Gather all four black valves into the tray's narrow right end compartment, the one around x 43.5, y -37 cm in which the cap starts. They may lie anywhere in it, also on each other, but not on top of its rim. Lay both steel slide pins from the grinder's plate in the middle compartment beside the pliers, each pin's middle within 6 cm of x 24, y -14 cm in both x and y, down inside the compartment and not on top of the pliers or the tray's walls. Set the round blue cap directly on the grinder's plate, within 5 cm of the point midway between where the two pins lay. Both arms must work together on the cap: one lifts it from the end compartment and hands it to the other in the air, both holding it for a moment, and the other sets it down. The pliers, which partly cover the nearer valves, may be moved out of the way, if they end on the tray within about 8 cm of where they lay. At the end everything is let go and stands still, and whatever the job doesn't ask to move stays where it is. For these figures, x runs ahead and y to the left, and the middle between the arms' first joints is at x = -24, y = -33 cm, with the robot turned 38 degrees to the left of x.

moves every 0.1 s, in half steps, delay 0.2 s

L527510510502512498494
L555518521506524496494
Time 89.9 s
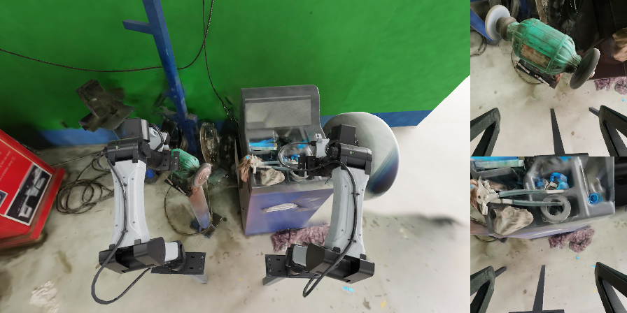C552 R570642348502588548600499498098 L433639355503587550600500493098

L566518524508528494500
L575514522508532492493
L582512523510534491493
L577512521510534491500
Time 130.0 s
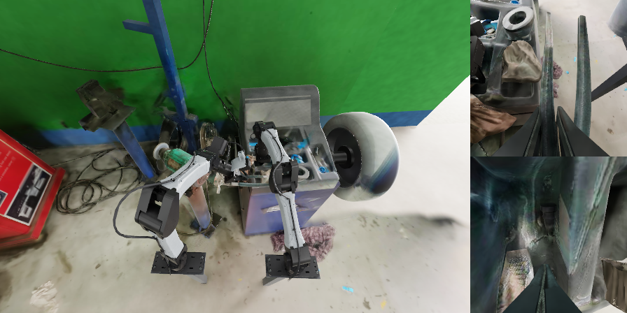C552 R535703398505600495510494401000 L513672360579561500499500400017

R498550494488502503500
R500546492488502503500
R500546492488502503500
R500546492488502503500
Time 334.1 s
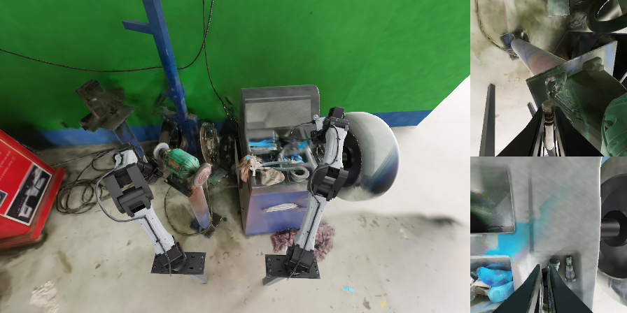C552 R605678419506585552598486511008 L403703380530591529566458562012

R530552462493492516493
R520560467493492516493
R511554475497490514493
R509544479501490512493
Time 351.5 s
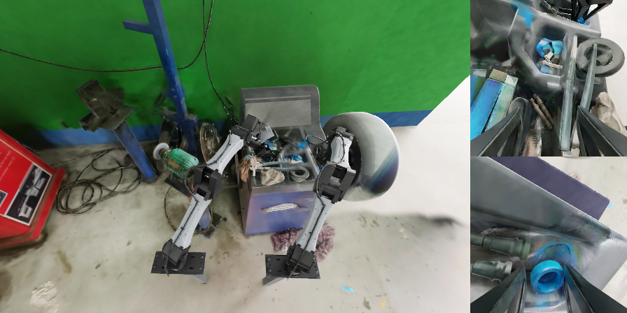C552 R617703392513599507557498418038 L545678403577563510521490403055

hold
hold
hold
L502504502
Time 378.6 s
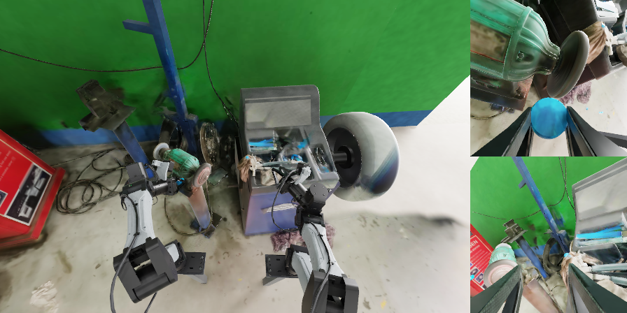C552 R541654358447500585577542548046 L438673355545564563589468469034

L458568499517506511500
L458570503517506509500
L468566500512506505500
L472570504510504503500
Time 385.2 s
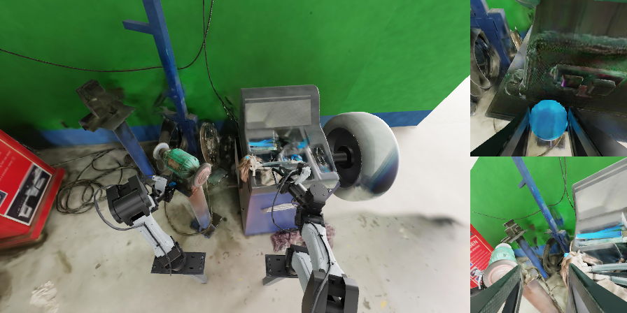C552 R541655358447500585577542548046 L417715374534546582592499461042

L494500500498496504507
L494500500
L494500500
L494500500
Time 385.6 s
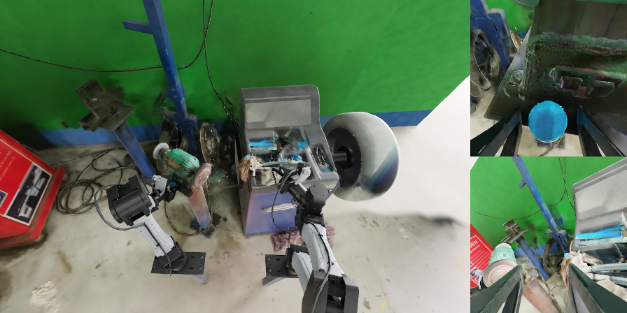C552 R541655358447500585577542548046 L417715375534546582592499461056

L494500500
L496498498
L491490490
L489482481
L486472473
L484464473506502504500
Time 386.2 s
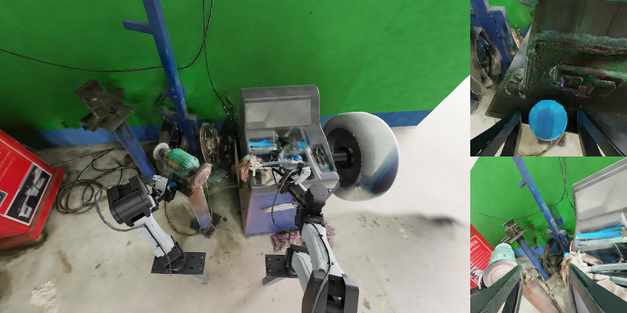C552 R541655358447500585577542548046 L417715374533548581593500463056

L478450473512506505500
L482446469512508505500
L482438463514510505500
L482430461518512507500
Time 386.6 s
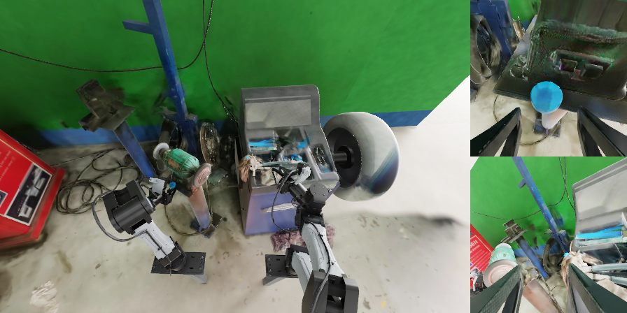C552 R541655358447500585577542548046 L415713369531552579594496466056

L477422455521512509500
L475418455523512511500
L477428481525514513500
L478438507529514516500
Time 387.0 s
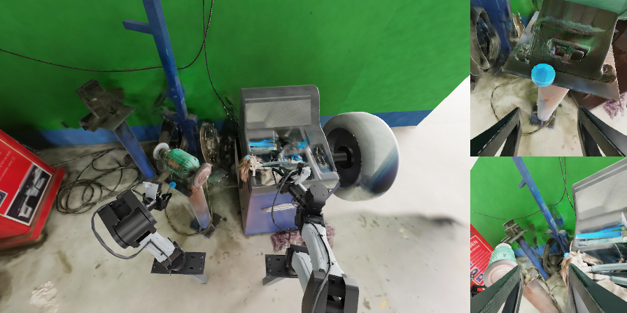C552 R541655358447500585577542548046 L412708357532555577594490468056

L483450519527512514500
L487456517523510511500
L487458517521508509500
L485458517518506507500
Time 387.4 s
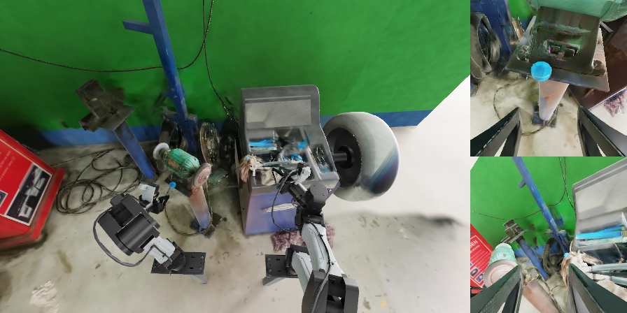C552 R541655358447500585577542548046 L411704354532553578594494465056

L489464515516506505500
L493476510512504503500
L498488506506502502500
L500494502
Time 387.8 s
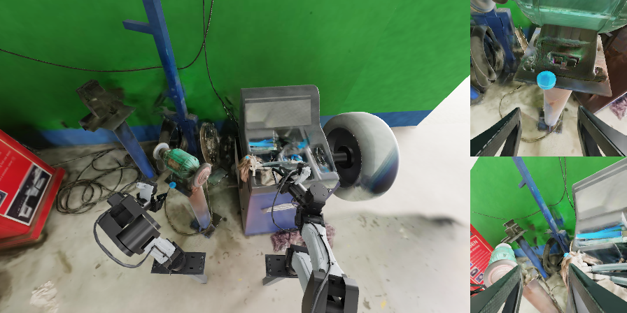C552 R541655358447500585577542548046 L410701356532549581593499463056

L498498502
hold
hold
hold
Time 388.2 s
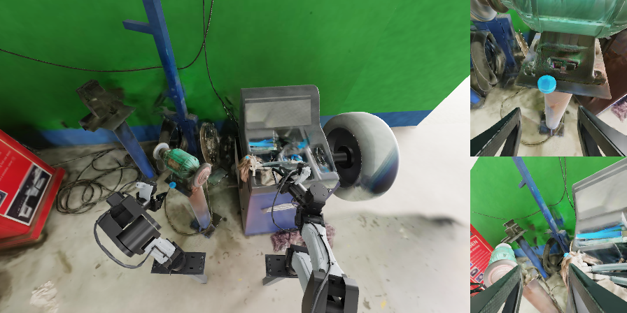C552 R541655358447500585577542548046 L410699356533547582593501462056

hold
hold
hold
hold
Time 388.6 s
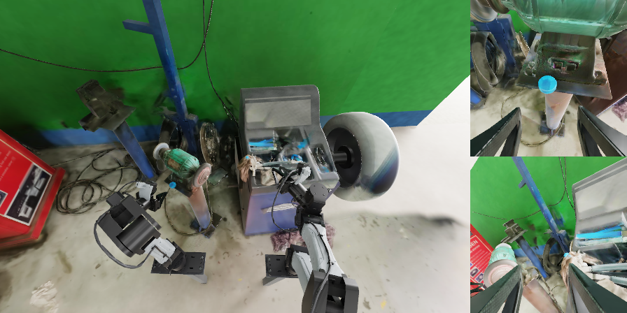C552 R541655358447500585577542548046 L409699356533547582593501462056

hold
hold
hold
hold
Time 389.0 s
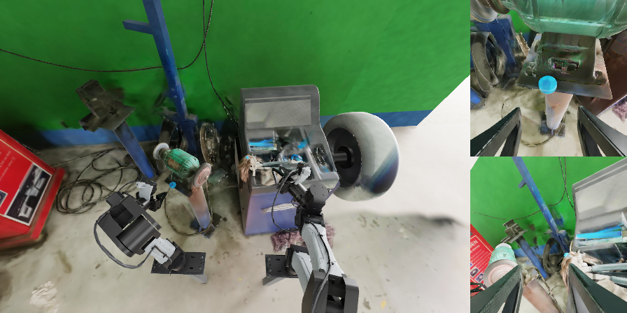C552 R541655358447500585577542548046 L409699357533547582593501462056

hold
hold
hold
hold
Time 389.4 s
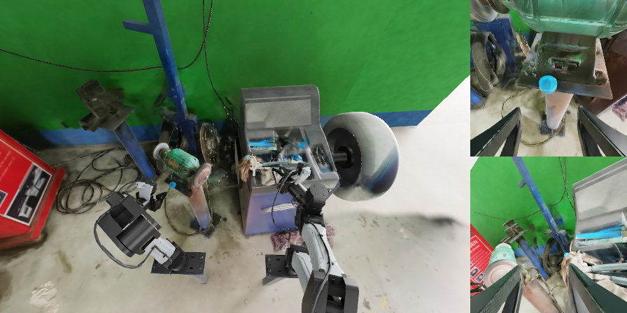C552 R541655358447500585577542548046 L409699356533547582593501462056

done
